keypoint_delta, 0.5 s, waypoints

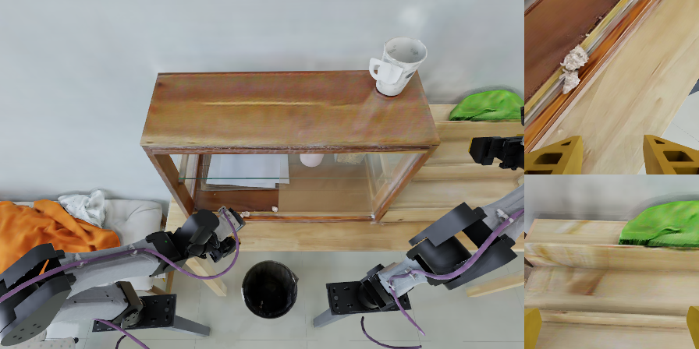R 517 580 411, -5 54 84, 100 -1 6, 93. L -107 840 283, 53 74 43, 61 3 -80, 36. Camera 889, -2 87 49, 100 3 0

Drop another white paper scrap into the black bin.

R500500500 L509499550510490504502493508
